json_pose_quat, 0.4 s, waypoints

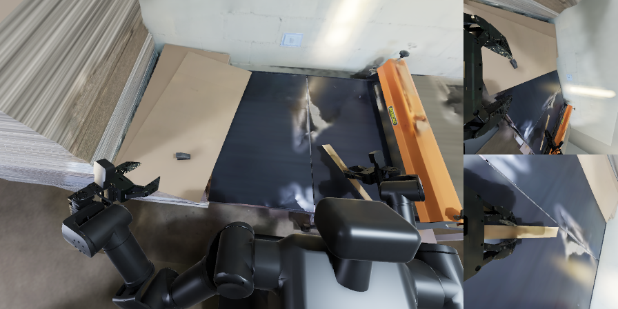R 468 -344 59, 47 30 -83, 51 -86 -2, 37. L 265 556 359, 73 -39 -57, -47 -88 1, 95. Camera 22 236 1054, 43 4 -90, 10 -99 0
{"right": {"position": [0.468, -0.344, 0.059], "rotation": [0.085, -0.923, -0.251, -0.280], "gripper": 0.037}, "left": {"position": [0.265, 0.556, 0.359], "rotation": [0.115, 0.860, -0.211, 0.450], "gripper": 0.095}}

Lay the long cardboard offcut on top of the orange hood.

{"right": {"position": [0.481, -0.436, 0.176], "rotation": [0.031, -0.952, -0.080, -0.294], "gripper": 0.014}}
